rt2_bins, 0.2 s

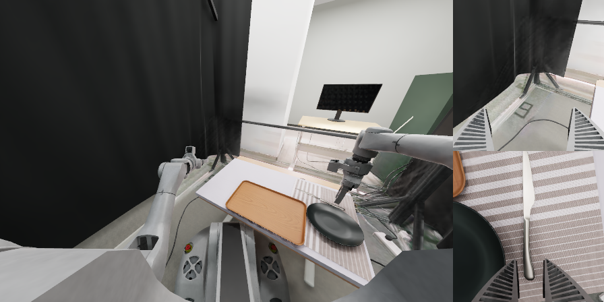R 235 -562 54, -1 0 -100, 72 -69 -1, 36. L 506 219 126, 90 -2 -43, -1 -100 2, 119. Base. Camera -244 25 580, 89 0 -45, 0 -100 0

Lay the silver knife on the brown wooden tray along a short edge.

0 126 127 125 128 128 125 175 128 128 128 128 128 128 2 128 128 128
